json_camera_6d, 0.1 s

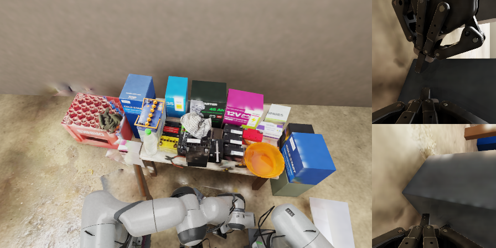R 46 635 1298, -9 -41 91, -5 -91 -42, 0. L 74 591 1306, -85 21 48, -51 -58 -63, 0. Camera 1490, -1 -55 -83
{"right": {"position": [0.046, 0.635, 1.298], "rotation": [-0.995, 0.084, -0.058, -0.053, -0.907, -0.418], "gripper": 0.000}, "left": {"position": [0.074, 0.591, 1.306], "rotation": [-0.148, 0.783, -0.604, -0.508, -0.584, -0.633], "gripper": 0.000}}

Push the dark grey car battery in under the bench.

{"right": {"position": [0.053, 0.641, 1.297], "rotation": [-0.991, 0.094, -0.091, -0.044, -0.895, -0.444], "gripper": 0.000}, "left": {"position": [0.077, 0.603, 1.313], "rotation": [-0.068, 0.764, -0.641, -0.568, -0.558, -0.605], "gripper": 0.000}}
